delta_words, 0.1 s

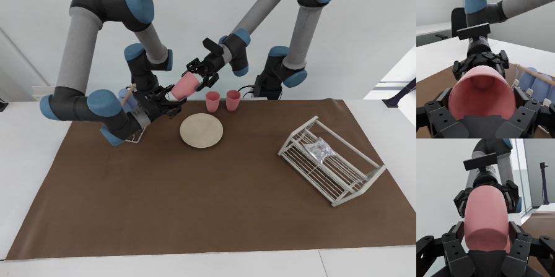R -108 505 560, 72 -4 69, 68 22 -70, 62. L -61 487 602, -73 34 -59, -63 -1 78, 85. Camera 801, 2 82 57, 100 -2 0

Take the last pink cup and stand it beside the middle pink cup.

R right 0 tipaway 0 close 40 L left 1 near 1 tipaway 0 close 40
